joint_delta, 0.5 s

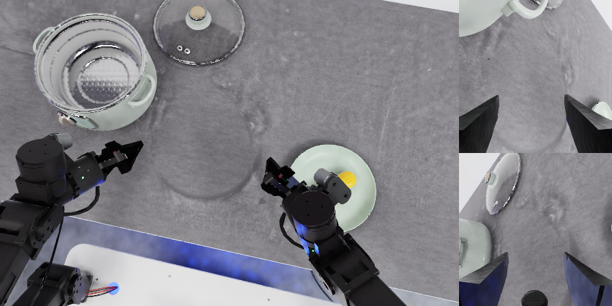R joints 42 79 38 9 9 67, 311 -61 129, 73 43 -53, -15 -66 -74, 51. L joints 1 55 31 -16 26 -40, 288 235 135, 70 -41 -58, 17 -69 70, 59. Camera 141 3 806, 26 5 -96, 20 -98 0

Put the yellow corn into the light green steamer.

R433396479353444446501 L352593573485453547501
